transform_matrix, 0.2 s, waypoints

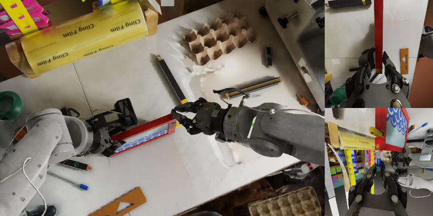R 427 -133 205, 60 61 -52, -72 69 -3, 11. L 435 27 151, 0 -50 -86, -100 1 -1, 19. Camera 200 2 1063, 28 -12 -95, -39 -92 0
right matrix: -0.341 -0.720 0.604 0.427 -0.387 0.693 0.608 -0.133 -0.857 -0.027 -0.515 0.205; gripper: 0.011
left matrix: -0.013 -1.000 -0.002 0.435 -0.864 0.013 -0.503 0.027 0.503 -0.005 -0.864 0.151; gripper: 0.019

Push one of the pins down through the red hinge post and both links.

right matrix: -0.347 -0.717 0.604 0.427 -0.384 0.697 0.606 -0.133 -0.856 -0.021 -0.517 0.197; gripper: 0.000
left matrix: -0.013 -1.000 -0.001 0.435 -0.865 0.012 -0.502 0.027 0.502 -0.006 -0.865 0.151; gripper: 0.003
